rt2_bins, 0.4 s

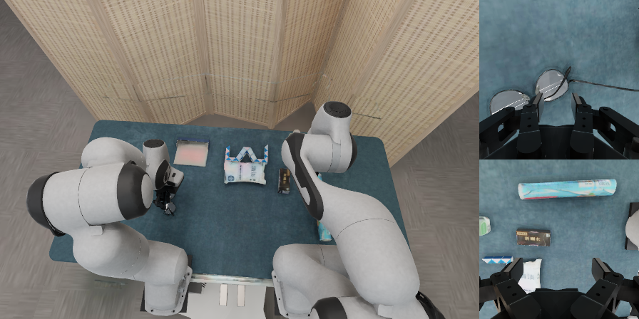R 324 -254 296, -4 1 -100, -100 3 4, 85. L 266 296 48, -35 4 -94, -92 20 35, 36. Camera -94 -18 1147, 47 0 -88, 3 -100 1

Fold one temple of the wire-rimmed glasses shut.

0 128 128 128 128 128 128 0 126 129 159 128 142 143 151
